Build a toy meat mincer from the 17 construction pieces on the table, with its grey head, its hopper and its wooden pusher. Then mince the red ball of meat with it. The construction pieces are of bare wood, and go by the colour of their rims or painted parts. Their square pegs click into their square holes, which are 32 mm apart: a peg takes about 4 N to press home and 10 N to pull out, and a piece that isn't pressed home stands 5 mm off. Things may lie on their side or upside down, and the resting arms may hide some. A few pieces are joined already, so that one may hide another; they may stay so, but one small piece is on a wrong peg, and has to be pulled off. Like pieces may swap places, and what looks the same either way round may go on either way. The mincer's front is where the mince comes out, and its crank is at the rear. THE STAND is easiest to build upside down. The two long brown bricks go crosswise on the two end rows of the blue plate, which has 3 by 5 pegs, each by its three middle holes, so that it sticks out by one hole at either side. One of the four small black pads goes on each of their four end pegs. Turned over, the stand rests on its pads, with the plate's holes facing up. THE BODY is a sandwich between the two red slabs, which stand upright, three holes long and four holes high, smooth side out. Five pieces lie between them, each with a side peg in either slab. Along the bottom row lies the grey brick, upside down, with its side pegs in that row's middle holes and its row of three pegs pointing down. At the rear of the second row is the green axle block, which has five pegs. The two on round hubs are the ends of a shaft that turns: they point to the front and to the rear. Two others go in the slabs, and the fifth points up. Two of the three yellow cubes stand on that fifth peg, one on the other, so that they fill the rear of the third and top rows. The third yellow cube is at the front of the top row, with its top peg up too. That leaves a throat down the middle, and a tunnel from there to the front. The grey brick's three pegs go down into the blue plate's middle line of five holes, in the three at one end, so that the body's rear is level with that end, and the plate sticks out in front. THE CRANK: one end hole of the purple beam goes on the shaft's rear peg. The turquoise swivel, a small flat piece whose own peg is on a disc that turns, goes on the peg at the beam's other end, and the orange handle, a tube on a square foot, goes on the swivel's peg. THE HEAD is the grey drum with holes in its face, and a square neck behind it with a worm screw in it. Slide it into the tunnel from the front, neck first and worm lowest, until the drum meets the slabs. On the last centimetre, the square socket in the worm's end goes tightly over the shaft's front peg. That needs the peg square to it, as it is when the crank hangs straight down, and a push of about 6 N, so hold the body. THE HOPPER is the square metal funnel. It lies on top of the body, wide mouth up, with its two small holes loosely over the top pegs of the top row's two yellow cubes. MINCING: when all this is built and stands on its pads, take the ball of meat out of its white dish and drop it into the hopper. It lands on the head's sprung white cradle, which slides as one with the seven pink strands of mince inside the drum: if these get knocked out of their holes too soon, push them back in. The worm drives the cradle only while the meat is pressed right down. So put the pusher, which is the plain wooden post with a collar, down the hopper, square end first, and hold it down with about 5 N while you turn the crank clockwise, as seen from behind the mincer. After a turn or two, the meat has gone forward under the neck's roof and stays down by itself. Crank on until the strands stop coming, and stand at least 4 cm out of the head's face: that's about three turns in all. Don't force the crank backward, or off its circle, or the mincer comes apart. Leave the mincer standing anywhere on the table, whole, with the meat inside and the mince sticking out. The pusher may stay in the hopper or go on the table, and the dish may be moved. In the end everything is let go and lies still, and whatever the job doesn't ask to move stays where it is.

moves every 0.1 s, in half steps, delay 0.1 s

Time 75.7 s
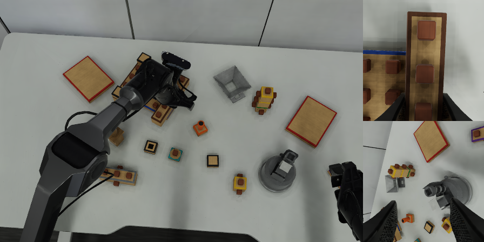C566 R579673299505570571531567432051 L494728368512597521587500451031

L467626449470500519490
L467626449470500519490
L467626449470500519490
L467626449470502519490
L467626447470502519490
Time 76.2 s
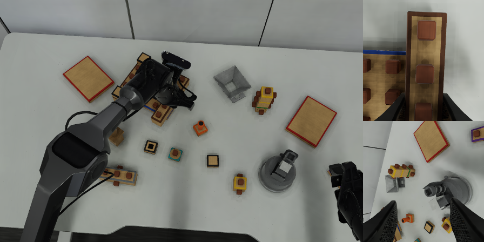C566 R579673299505570571531567432051 L494728368512597521587500451031

L467626447470500519490
L467626447470500519490
L467624449472500519490
L472606456475500516490
L477588464479500514490
L479572470483500512490
L484558475487500509490
L486544481489500507490
L491528487492500505490
L493512493496500502490
L498496500500500500490
L498498500500500500521
L496500498498500500521
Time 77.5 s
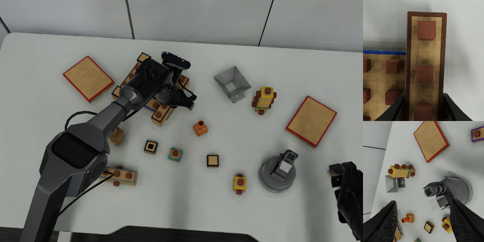C566 R579673299505570571531567432051 L494728368512597521587500451032

L498502498498500500518
hold
hold
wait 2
R480504522495498512507 L498480496
R458508544490498525507 L495458492
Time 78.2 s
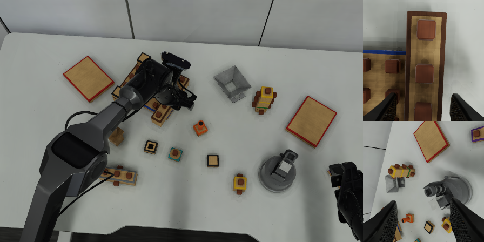C566 R579673299504570571531567432054 L494728367512597520587500452051

R454508546490500527500 L495452494
R448514549489502529500 L486432499504498498500
R444516553489502529500 L474422502506496497500
R443516555487502531500 L464420501506496497500
R439518556487504531500 L450426498506492497500
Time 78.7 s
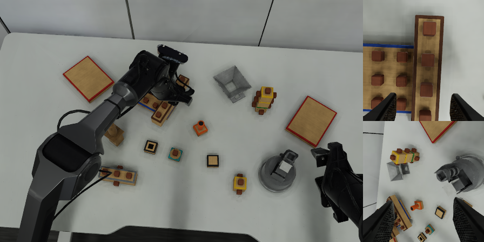C566 R570675307492575565520565427057 L492716367512597522588499453051

R435522554485504531500 L442434497506492497500
R432524552485506529500 L437438496506490495500
R430528550483506530500 L435438496506490495500
R428530549482508528500 L435438494508490495500
R428534547480508528500 L435440492510490495500
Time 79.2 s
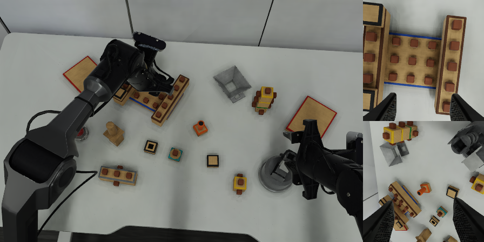C566 R557681317479580556507558419057 L480702366513596526591499459051

R425538543480508526500 L435442488510490495500
R423540539478508526500 L436442486510490495500
R423542537478510526500 L436444484510490495500
R423546533478510524500 L436446480512490495500
R422548529478512522500 L436448476512488495500
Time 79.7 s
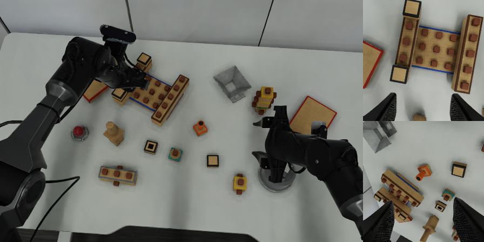C566 R541689325467584544494545411057 L465689362513594532594498466051

R422550527476512520500 L435450474512488495500
R424552523476512520500 L435454470512488495500
R423554519476512518500 L435456466512488497500
R423556515477512516500 L436458461512488497500
R449540511483510512500 L460472475510492497500
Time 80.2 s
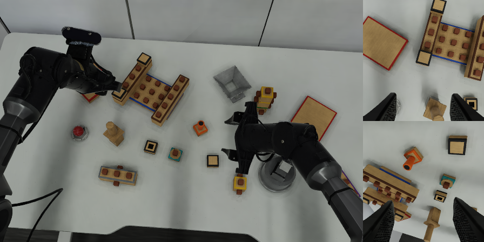C566 R525700329460586533485529405057 L451679354513591540597498475051

R450542506483512512500 L460474473510492497500
R444546505481512512500 L453474466510492497500
R432556506477512512500 L442470455512488497500
R428564500475514512500 L441470449514488497500
R430566498475514510500 L443474445514486497500
